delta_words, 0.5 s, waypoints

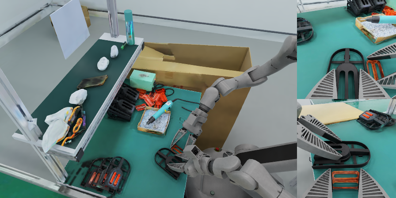R 154 962 566, -52 62 -59, -74 2 67, 64. L 124 944 493, -54 70 46, 64 -1 77, 54. Camera 983, 0 72 70, 100 0 0

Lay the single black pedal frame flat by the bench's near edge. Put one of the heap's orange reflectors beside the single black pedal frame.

R left 4 up 1 away 2 tipleft 1 close 4 L left 3 near 1 tipaway 0 close 41
